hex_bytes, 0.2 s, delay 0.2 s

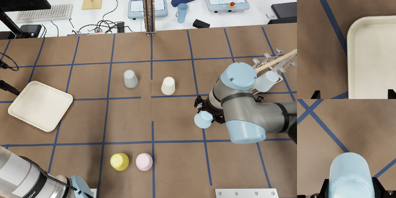R 211 669 221, 0 100 0, 77 0 -63, 63. L -761 728 395, 0 100 1, 92 0 -39, 87. Camera 795, -5 91 42, 100 5 0

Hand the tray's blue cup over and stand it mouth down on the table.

7FF7FE88F800800800BEF800800800800800800002
